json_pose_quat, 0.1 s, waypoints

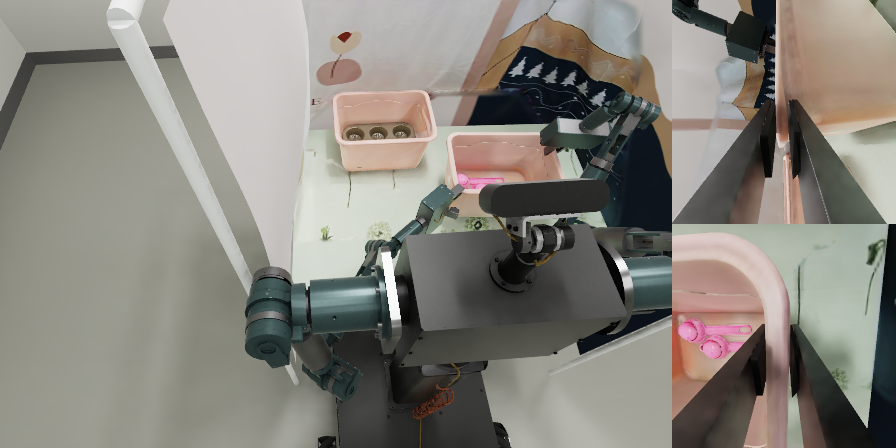R 530 -413 174, 28 7 -96, -8 -99 -10, 13. L 400 -98 184, 62 -78 -3, -3 2 -100, 8. Camera -241 294 1157, 50 -4 -87, -7 -100 0
{"right": {"position": [0.530, -0.413, 0.174], "rotation": [0.042, -0.988, 0.047, -0.141], "gripper": 0.013}, "left": {"position": [0.400, -0.098, 0.184], "rotation": [0.225, -0.241, 0.677, -0.658], "gripper": 0.008}}

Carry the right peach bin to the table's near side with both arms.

{"right": {"position": [0.529, -0.413, 0.169], "rotation": [0.044, -0.988, 0.042, -0.142], "gripper": 0.000}, "left": {"position": [0.399, -0.097, 0.180], "rotation": [0.232, -0.243, 0.676, -0.655], "gripper": 0.000}}
